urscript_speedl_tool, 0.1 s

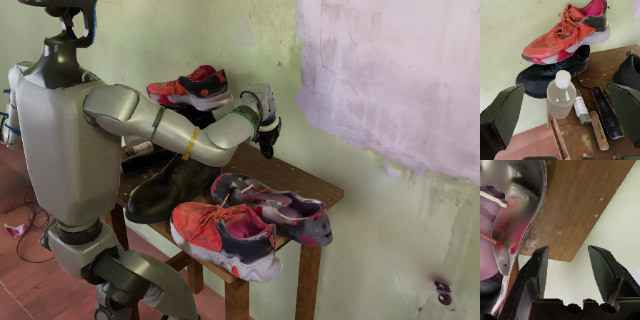R 72 643 1047, 18 94 30, 24 -34 91, 41. L -380 574 1273, 87 29 40, 44 -7 -90, 82. Camera 785, 0 54 84, 100 0 0

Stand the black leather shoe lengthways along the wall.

speedl(in_tool([0.103, 0.039, 0.006, 0.18, 0.16, -0.97]), a=5) # right
rq_move(122) # right
speedl(in_tool([0.000, 0.000, 0.000, 0.00, 0.00, 0.00]), a=5) # left
rq_move(0) # left
